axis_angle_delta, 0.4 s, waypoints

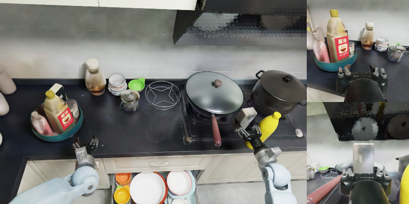R 582 -544 242, 98 17 0, 17 -98 0, 64. L 549 236 151, 88 19 -42, 22 -98 1, 68. Camera 1 2 1070, 64 -10 -76, -6 -100 7

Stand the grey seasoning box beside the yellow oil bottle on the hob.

right position: -0.3 -3.1 -12.5; rotation: 0.00 -0.03 -1.00 5.2; gripper: 2.2
left position: 2.4 8.5 -7.1; rotation: 0.02 0.06 1.00 13.7; gripper: 6.8
